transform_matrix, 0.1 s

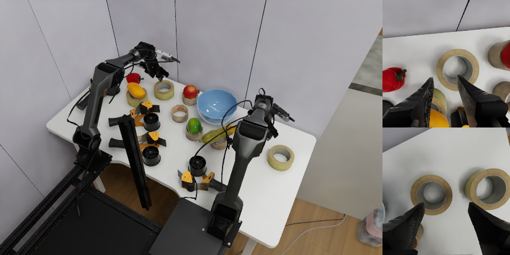R 437 -290 114, 20 -9 -97, -44 -90 0, 82. L 523 313 109, 28 1 -96, -3 -100 -2, 44. Camera -435 -399 1144, 56 30 -77, 48 -88 1
right matrix: 0.877 -0.435 0.203 0.437 -0.425 -0.900 -0.094 -0.290 0.224 -0.004 -0.975 0.114; gripper: 0.082
left matrix: 0.959 -0.025 0.281 0.523 -0.030 -0.999 0.013 0.313 0.280 -0.021 -0.960 0.109; gripper: 0.044

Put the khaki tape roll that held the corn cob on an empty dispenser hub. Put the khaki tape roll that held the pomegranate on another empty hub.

right matrix: 0.882 -0.429 0.194 0.440 -0.420 -0.903 -0.088 -0.297 0.213 -0.004 -0.977 0.103
left matrix: 0.964 -0.030 0.262 0.526 -0.031 -1.000 -0.001 0.322 0.262 -0.007 -0.965 0.103; gripper: 0.045
